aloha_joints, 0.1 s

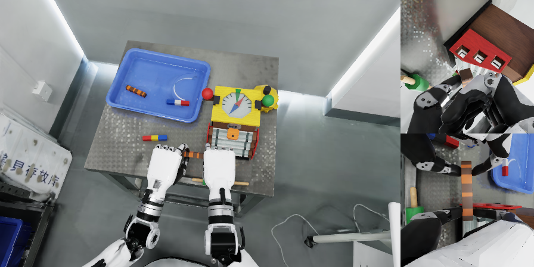R joints -25 -10 44 -122 89 40 42, 459 -10 93, 54 37 -76, 80 6 60, 13, tips -5 120 208, -5 150 202, -15 117 145, -33 120 143, -51 125 142. L joints -11 9 -40 -117 -76 40 -4, 457 41 88, 56 -73 -39, 63 7 77, 14, tips 86 107 175, 86 153 180, 74 120 126, 90 120 117, 107 125 111. Camera 220 -48 799, 40 9 -91, 21 -98 0
[-0.186, 0.156, -0.694, -2.047, -1.328, 0.690, -0.065, 0.13, 0.086, 0.107, 0.175, 0.086, 0.153, 0.180, 0.074, 0.120, 0.126, 0.090, 0.120, 0.117, 0.107, 0.125, 0.111, -0.428, -0.178, 0.773, -2.123, 1.547, 0.706, 0.732, 0.13, -0.005, 0.120, 0.208, -0.005, 0.150, 0.202, -0.015, 0.117, 0.145, -0.033, 0.120, 0.143, -0.051, 0.125, 0.142]

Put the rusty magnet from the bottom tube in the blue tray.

[-0.186, 0.156, -0.694, -2.046, -1.328, 0.689, -0.064, 0.00, 0.086, 0.107, 0.175, 0.086, 0.153, 0.180, 0.074, 0.120, 0.126, 0.090, 0.120, 0.117, 0.107, 0.125, 0.111, -0.429, -0.178, 0.773, -2.123, 1.547, 0.706, 0.733, 0.25, -0.005, 0.119, 0.209, -0.005, 0.150, 0.202, -0.015, 0.117, 0.145, -0.033, 0.120, 0.143, -0.051, 0.125, 0.142]
